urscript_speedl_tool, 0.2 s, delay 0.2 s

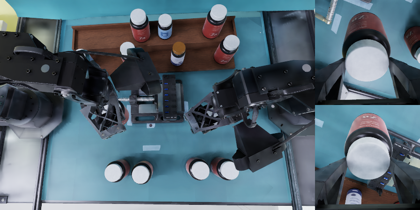R 122 445 76, 2 100 0, -90 2 -44, 47. L -127 426 89, -3 100 0, 41 1 -91, 48. Camera 676, -3 97 22, 100 3 0

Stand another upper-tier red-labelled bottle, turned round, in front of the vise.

speedl(in_tool([0.068, 0.062, 0.058, 0.03, -0.02, -0.75]), a=5) # right
rq_move(127) # right
speedl(in_tool([-0.050, 0.104, 0.060, -0.02, 0.01, -0.72]), a=5) # left
rq_move(130) # left
